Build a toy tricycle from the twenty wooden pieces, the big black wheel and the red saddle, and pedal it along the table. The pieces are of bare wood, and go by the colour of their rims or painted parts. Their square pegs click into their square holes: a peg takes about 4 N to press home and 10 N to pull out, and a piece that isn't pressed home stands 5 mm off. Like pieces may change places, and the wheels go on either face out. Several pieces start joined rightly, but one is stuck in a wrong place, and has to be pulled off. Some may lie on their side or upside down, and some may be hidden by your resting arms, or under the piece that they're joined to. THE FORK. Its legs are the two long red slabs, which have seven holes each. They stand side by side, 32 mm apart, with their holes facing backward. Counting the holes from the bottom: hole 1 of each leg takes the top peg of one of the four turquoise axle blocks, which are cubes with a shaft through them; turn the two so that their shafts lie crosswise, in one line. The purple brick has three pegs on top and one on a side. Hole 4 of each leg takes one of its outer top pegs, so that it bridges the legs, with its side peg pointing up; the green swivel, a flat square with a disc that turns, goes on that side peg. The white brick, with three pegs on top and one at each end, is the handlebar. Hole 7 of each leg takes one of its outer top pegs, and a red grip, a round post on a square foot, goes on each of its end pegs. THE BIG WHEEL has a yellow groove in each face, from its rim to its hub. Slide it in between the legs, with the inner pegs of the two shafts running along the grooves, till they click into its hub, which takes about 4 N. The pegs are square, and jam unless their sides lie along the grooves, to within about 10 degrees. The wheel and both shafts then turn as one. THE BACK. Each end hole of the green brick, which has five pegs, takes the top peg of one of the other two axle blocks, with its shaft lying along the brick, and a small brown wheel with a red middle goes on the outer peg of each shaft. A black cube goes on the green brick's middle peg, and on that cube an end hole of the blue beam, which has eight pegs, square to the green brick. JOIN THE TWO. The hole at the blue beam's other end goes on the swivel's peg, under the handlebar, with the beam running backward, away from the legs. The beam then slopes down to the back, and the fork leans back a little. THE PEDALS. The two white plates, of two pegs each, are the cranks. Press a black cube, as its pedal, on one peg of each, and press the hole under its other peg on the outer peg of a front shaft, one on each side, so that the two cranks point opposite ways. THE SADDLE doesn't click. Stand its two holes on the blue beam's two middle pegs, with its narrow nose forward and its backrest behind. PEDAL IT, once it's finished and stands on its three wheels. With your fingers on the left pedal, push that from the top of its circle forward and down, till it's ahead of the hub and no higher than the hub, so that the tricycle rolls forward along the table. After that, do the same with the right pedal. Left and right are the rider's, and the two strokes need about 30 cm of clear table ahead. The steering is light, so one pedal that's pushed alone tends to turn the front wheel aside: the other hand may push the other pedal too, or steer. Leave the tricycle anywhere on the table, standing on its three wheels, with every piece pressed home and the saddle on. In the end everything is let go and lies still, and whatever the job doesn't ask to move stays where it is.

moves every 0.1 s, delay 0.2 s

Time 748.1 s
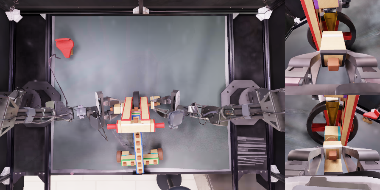C588 R512698243408537514503541409031 L483698242593534516501456590030

R495489497
R495490498500499503490
R494490498500499503490
R494490497500499503490
